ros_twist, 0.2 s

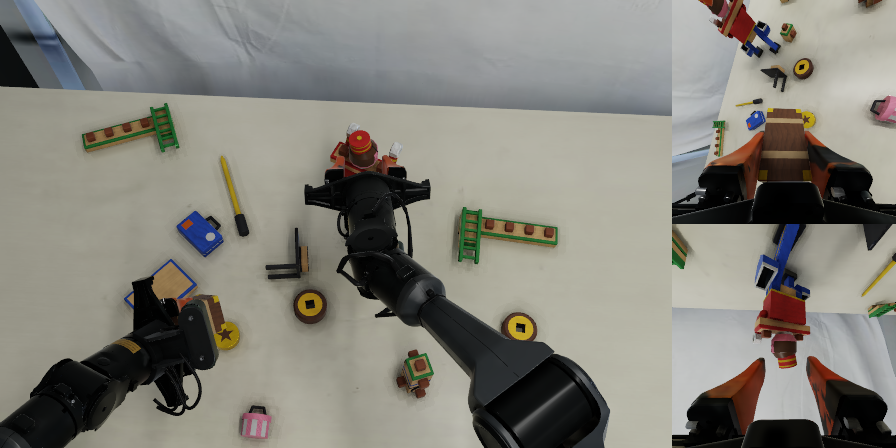R 483 -59 194, 87 6 -49, -8 100 -1, 56. L 264 167 136, 61 -28 -74, -79 -28 -54, 48. Camera -17 -42 989, 46 2 -89, 4 -100 0

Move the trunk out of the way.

right_twist: {linear: {x: 0.000, y: 0.000, z: 0.000}, angular: {x: 0.00, y: 0.00, z: 0.00}}
right_gripper: {position: 0.057}
left_twist: {linear: {x: 0.077, y: 0.038, z: 0.042}, angular: {x: -0.44, y: -0.10, z: 0.52}}
left_gripper: {position: 0.004}
